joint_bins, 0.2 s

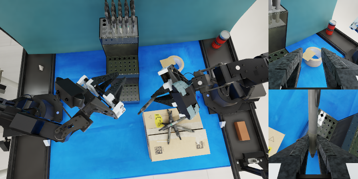R joints 10 -21 19 -9 43 -20, -41 -62 308, -3 74 -67, 85 38 38, 8. L joints -25 -10 21 87 68 -113, 16 45 374, 69 -71 -12, -68 -70 22, 24. Camera -146 18 779, 29 -3 -96, -11 -99 0

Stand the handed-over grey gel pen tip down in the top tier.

124 126 127 129 122 152 0 122 131 127 133 133 120 117
